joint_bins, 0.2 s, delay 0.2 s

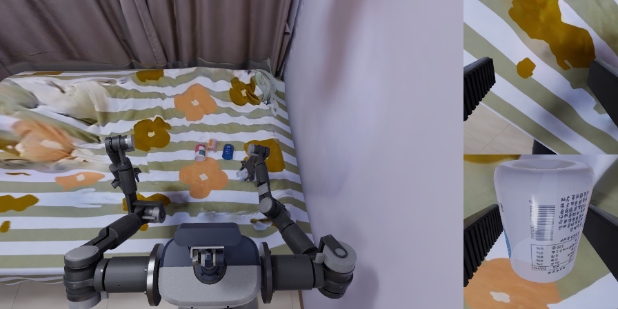R joints 152 -110 -46 -26 149 -73 -118, 641 -162 28, 13 27 -95, -89 -39 -23, 64. L joints -130 -104 89 -102 22 145 -31, 458 424 262, -6 3 -100, 65 -76 -6, 74. Camera -135 -39 1487, 53 -3 -84, -2 -100 3

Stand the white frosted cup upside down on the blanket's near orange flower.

128 128 128 128 128 128 128 197 128 128 128 128 128 128 128 254
